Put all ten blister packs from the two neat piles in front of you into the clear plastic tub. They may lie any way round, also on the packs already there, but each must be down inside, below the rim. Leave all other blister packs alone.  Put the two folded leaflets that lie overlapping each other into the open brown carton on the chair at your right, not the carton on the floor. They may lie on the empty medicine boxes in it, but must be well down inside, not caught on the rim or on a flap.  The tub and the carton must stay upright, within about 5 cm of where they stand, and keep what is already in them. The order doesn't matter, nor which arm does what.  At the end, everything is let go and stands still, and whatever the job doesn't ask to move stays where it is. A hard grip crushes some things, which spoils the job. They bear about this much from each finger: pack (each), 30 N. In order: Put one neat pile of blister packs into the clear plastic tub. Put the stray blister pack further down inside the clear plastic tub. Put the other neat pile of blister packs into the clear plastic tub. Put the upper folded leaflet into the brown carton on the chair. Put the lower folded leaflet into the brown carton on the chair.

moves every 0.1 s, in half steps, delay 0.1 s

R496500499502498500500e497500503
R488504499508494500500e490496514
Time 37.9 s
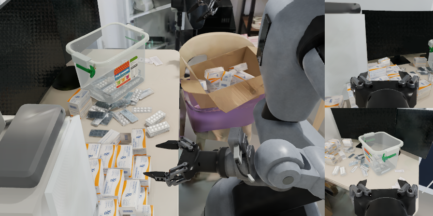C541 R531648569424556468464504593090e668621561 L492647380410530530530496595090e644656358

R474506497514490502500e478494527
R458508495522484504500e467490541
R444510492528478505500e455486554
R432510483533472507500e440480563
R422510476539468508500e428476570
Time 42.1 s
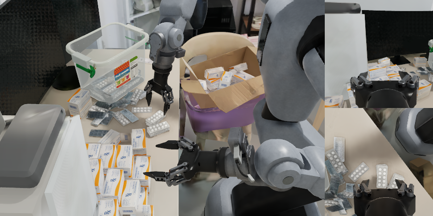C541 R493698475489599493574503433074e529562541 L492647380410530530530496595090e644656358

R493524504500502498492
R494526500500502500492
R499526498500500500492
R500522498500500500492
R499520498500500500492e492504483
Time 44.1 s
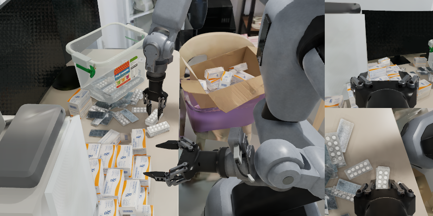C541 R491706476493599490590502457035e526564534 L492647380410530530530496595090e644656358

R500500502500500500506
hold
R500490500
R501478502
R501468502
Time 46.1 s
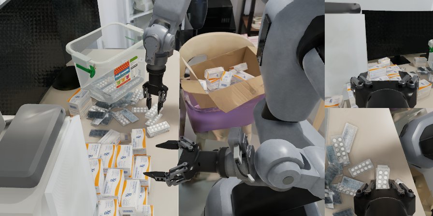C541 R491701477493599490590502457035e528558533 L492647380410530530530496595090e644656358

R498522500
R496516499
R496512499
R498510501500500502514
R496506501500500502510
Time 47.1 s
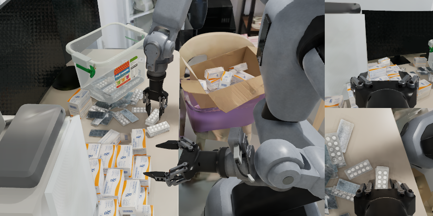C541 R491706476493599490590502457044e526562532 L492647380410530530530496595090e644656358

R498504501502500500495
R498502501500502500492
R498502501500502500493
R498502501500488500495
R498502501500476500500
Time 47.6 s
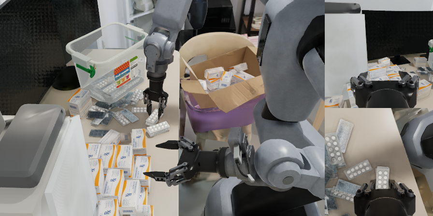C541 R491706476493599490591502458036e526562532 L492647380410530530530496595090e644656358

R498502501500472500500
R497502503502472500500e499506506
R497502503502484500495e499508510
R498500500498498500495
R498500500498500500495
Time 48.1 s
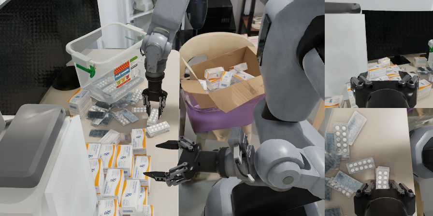C541 R491706476495599489597502476034e526563532 L492647380410530530530496595090e644656358

R498502500500500500506
hold
R500490500
R501476502
R501468502
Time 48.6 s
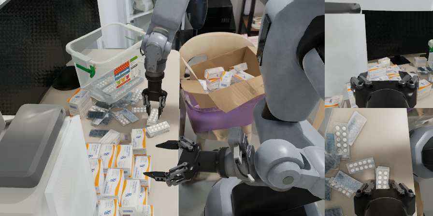C541 R491706476495599489597502476034e526563532 L492647380410530530530496595090e644656358

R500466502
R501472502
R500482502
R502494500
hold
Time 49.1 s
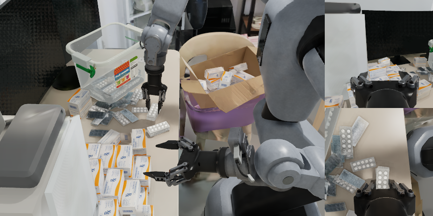C541 R491700477495599489597502476034e530557535 L492647380410530530530496595090e644656358

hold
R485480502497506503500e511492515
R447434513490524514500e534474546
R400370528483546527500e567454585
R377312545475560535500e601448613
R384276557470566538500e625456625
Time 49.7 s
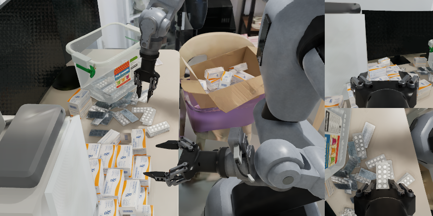C541 R474677483476595483585512448033e538553546 L492647380410530530530496595090e644656358

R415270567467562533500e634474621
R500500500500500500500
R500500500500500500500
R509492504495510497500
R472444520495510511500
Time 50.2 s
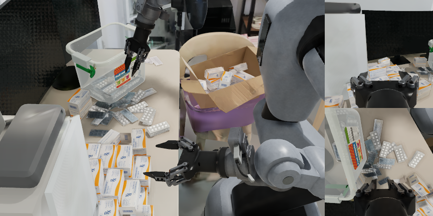C541 R464654491460590480568514428031e551550560 L492647380410530530530496595090e644656358

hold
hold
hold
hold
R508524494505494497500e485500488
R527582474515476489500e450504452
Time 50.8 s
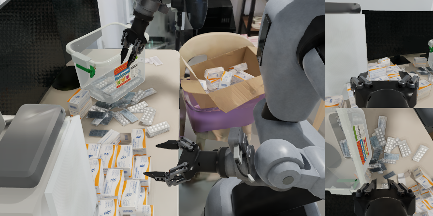C541 R465655490461590480570515430031e550550558 L492647380410530530530496595090e644656358

R560650451526454480500e411514411
R592686449530440473500e395528388
R603672461528442470500e406538391
R575616480520462478500e439532422
R529548491508484492500e474516466
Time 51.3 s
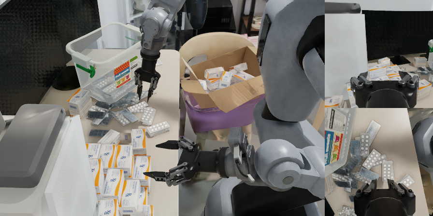C541 R485692479487599489595509470031e534554541 L492647380410530530530496595090e644656358

R502510500
hold
hold
hold
R498500500500502500523
R498500500500502500523
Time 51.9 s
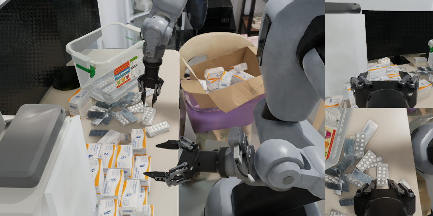C541 R485693479487599490595509471036e531556537 L492647380410530530530496595090e644656358

R500512500499500496517
R502524500498498491505
R501532502500498492500e483516479
R500532502500500492500e483516477
R500520500500500494500
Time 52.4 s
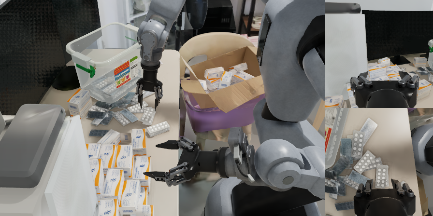C541 R486698479493599489596504472053e529558535 L492647380410530530530496595090e644656358

R498520501
R499522498
R500526498
R499520498
R499518498
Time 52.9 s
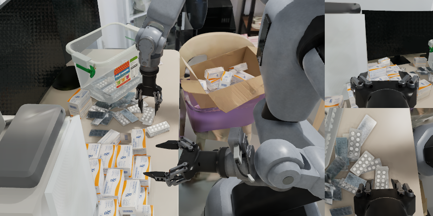C541 R485703479494599489596502472053e527562533 L492647380410530530530496595090e644656358

R499514498
R500512498
R498508500
R500508500e496514507
R498506500500500500495e498512508
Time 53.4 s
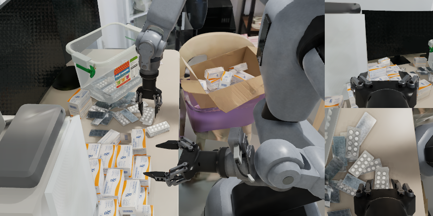C541 R485706479494599489596503472053e525564533 L492647380410530530530496595090e644656358

R500502498500500500495
R499500498500500500492
R499500498500500500492
R500500498500482500492
R500500498500466500492
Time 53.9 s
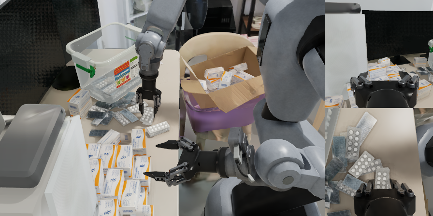C541 R486707478495599489597502477043e525565534 L492647380410530530530496595090e644656358

R498500501502460500492
R498500501502460500493e497508503
R500500502500478500492e499510512
R499500498498496500495
R500500498500500500495
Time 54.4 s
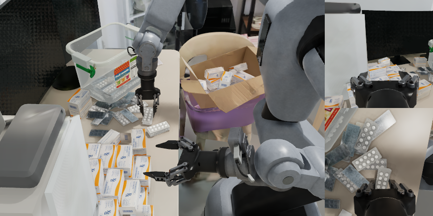C541 R486707479498599488600503501037e525565533 L492647380410530530530496595090e644656358

R500500500500500500506
hold
R500488500
R500476502
R499468504e514490526
R501468504e515492531
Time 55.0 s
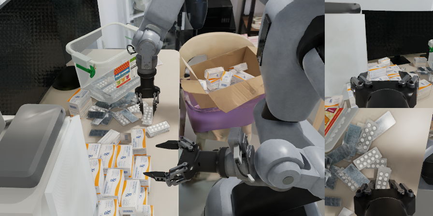C541 R485704479498599489600503502037e526564533 L492647380410530530530496595090e644656358

R502472499
R500482498
R500492500
hold
hold
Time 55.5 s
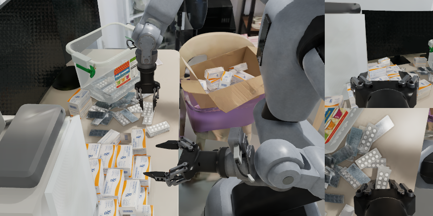C541 R486700479498599488600503501037e527563537 L492647380410530530530496595090e644656358

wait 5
R499512498
R499522498
R499520498
R499512498500500500514
R497506497500500500508e497516512
R499512498500510500506e496522515
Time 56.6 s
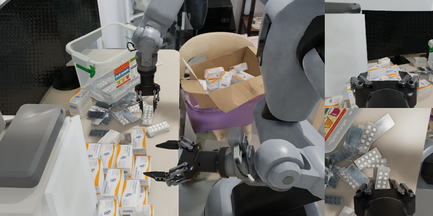C541 R485702479497599489600503502046e526565537 L492647380410530530530496595090e644656358

R501518496498522500500
R503518497498524500500
R505516497499524498500
R503512497500516498500
R503512497500508500500e495498486
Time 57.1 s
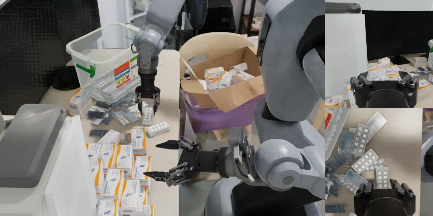C541 R485705479496599489599503484046e526569540 L492647380410530530530496595090e644656358

R500508498500502500495e496492484
R501504502500500500495
R500500502500500500492
R498500501500500500492
R500502502500500500493
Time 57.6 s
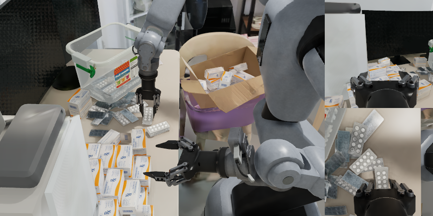C541 R485706478496599489598502482037e525569538 L492647380410530530530496595090e644656358

hold
hold
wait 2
R500500500500516500500
R500500500500532500500
R505500497500522498495
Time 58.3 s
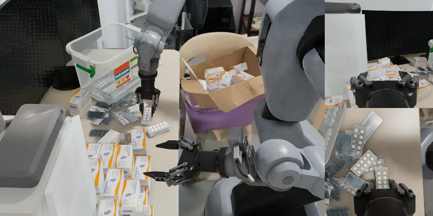C541 R484706479493599490596503471035e525569539 L492647380410530530530496595090e644656358

R508500494499506498495e499494489
R505502495498500500495e499490487
R502500500500500500506
hold
R504488501
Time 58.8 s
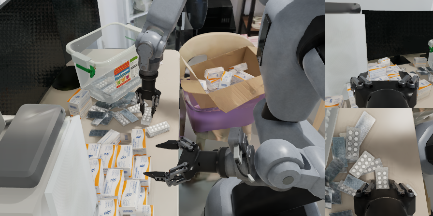C541 R485706478494599489595503469034e526568539 L492647380410530530530496595090e644656358

R503476503
R501468502
R502468500e513458483
R502472499e510458476
R500484502
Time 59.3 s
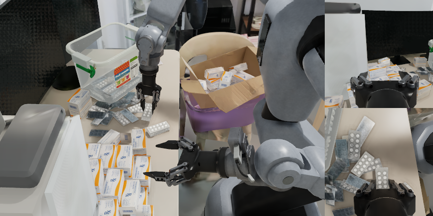C541 R485700479494599490595503468034e527564538 L492647380410530530530496595090e644656358

R501494502
R503498497
R501498496
hold
hold
hold
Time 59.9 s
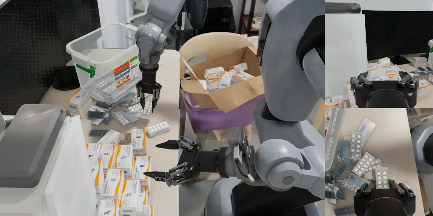C541 R485700479494599490595503468034e529561537 L492647380410530530530496595090e644656358

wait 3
R488482505499506504500e510490511
R456432518493520513500e535468540
R419366535483540525500e572444581
R403308547477552533500e609434607
R416276553472556536500e635442617
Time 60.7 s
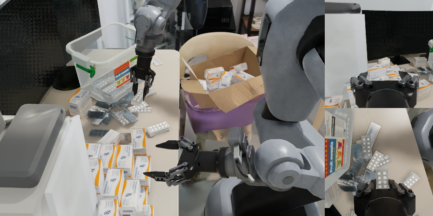C541 R475682485480597485586509449034e538555547 L492647380410530530530496595090e644656358

R443268551468552535500e646460614
R474290545468542529500e639482600
R493332533472530522500e614500577
R503396519482518514500e570508547
R504458507494506507500e528504520
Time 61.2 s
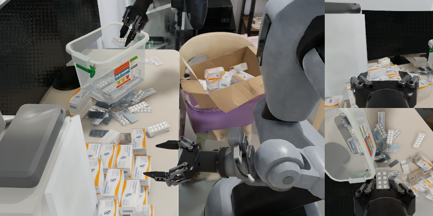C541 R464631497449582475556509417034e568547571 L492647380410530530530496595090e644656358

R504492499
hold
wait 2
R491502504500504500500e492502498
R463512517497516497500e473508493
R425530534493530494500e446520486
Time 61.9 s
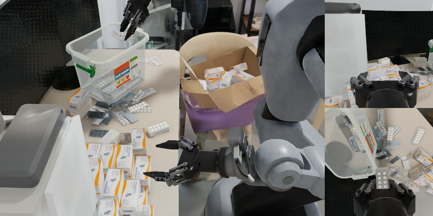C541 R464630498448582476553509416034e569549572 L492647380410530530530496595090e644656358

R397550554492544490500e423534480
R388574566491554485500e408550474
R391602577490560481500e400566470
R411630580492564475500e399582468
R440652580493564469500e406596465
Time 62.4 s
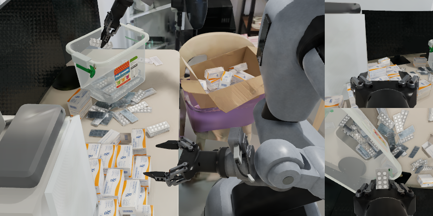C541 R440648512452587492513498401034e550559566 L492647380410530530530496595090e644656358

R472662569492560465500e416604466
R499660560494556466500e432604468
R520644544496548468500e449596472
R528614528497536472500e464578478
R518570517498522483500e481548487
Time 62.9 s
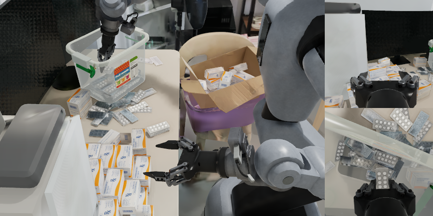C541 R439688527482598505463498407034e532582558 L492647380410530530530496595090e644656358

R504526507499510496500e493520494
R499506504
hold
hold
hold
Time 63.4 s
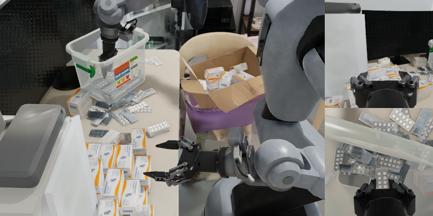C541 R439691528484599506459499409034e530587557 L492647380410530530530496595090e644656358

R501490502500500500521
R502478500500500500521
R500468500498500500516
R498470500
R500484502
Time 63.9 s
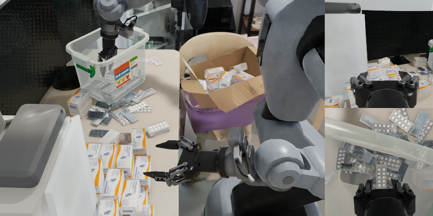C541 R439687528484599505459498409054e531585557 L492647380410530530530496595090e644656358

R500494500
hold
hold
R500486494498498501500e503492503
R497450472492490508500e518476519
R498400444483480518500e540456537
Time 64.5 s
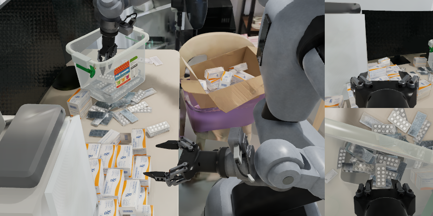C541 R439682526482598502462495408054e535582560 L492647380410530530530496595090e644656358

R507356417475472526500e561444553
R525324397472464530500e577440561
R548312386473460532500e586446559
R567314385476458535500e589454556
R580338397479460532500e585468549
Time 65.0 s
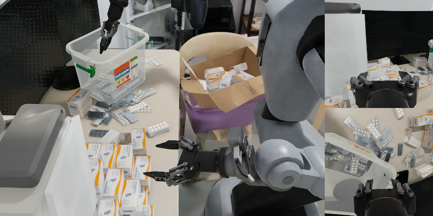C541 R447640502461588472495467406054e550571572 L492647380410530530530496595090e644656358

R577376419485468525500e567480536
R554426450492480514500e542490521
R526470478499490506500e516496508
R507496496
hold
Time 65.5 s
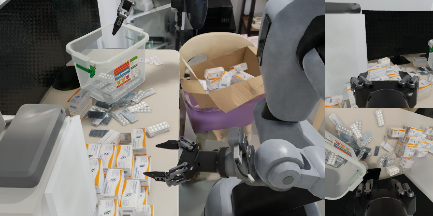C541 R458623491456580459514461409054e561566578 L492647380410530530530496595090e644656358

hold
hold
R500518494502498499500e490494491
R498568475512492495500e466482471
R502634459526484488500e434464437
R515688458537476485500e411456405
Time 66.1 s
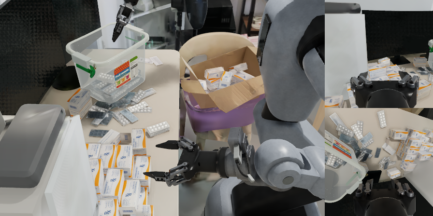C541 R458635486461585463519468407054e554563571 L492647380410530530530496595090e644656358

R528718480544470482500e403456380
R539720508548466483500e407462363
R543698540549464486500e417470357
R540660560547466487500e436482366
R531612564538472489500e454490389
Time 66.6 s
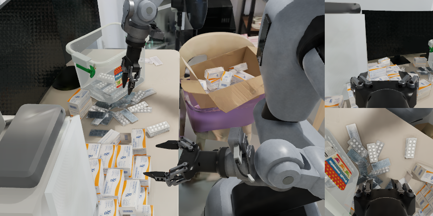C541 R467684486480598491546501411054e535555543 L492647380410530530530496595090e644656358

R515564545524482494500e475496429
R502524525511494499500e491500471
R496506509
R495500503
hold
